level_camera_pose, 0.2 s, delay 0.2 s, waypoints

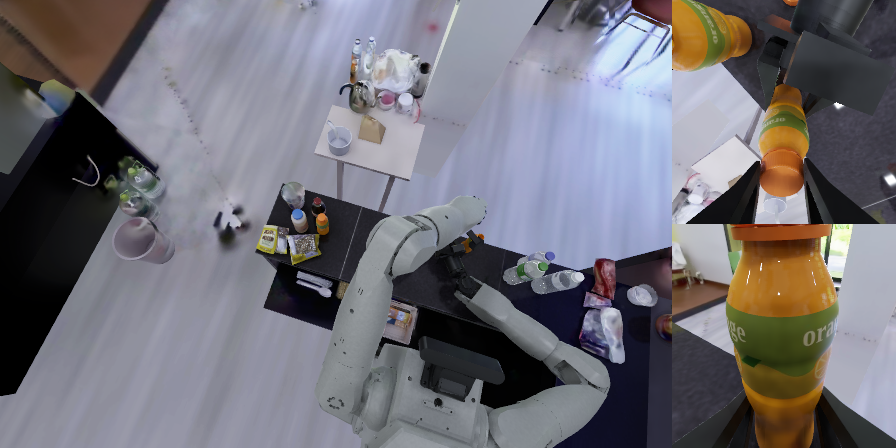R 415 1285 358, -26 18 95, 97 1 26, 43. L 416 1176 359, 1 100 2, -83 3 -56, 31. Camera 1340, 0 95 31, 100 0 0
R604821340474518595597501526043 L604794340501600502417503444031

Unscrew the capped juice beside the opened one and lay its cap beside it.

R604821339474518595597500526000 L603794340501600502462502408000
